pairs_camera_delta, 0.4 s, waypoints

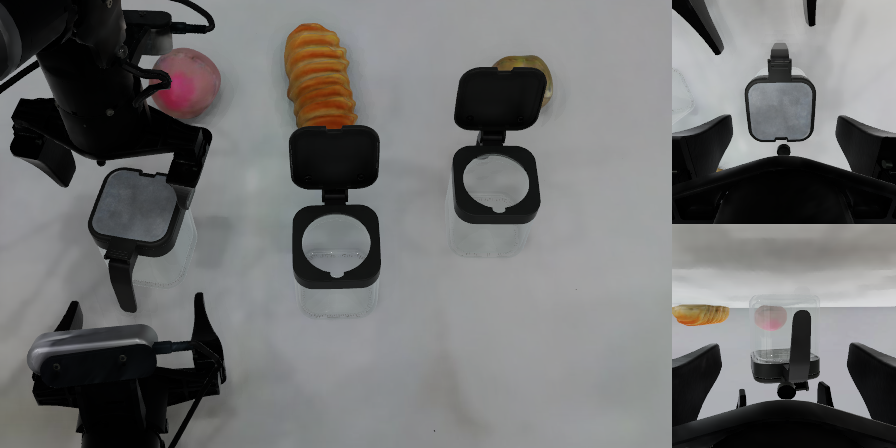R -169 77 760, -6 -70 71, -100 5 -4, 98. L -175 -37 747, -1 50 86, -98 -17 9, 99. Camera 749, 0 -51 -86

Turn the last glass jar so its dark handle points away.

R: position x=+1 y=-3 z=+1 rotation rx=+0.0 ry=+0.5 rz=+0.3 grip=+1 | L: position x=+2 y=+3 z=+0 rotation rx=-0.2 ry=+0.4 rz=-0.6 grip=+1
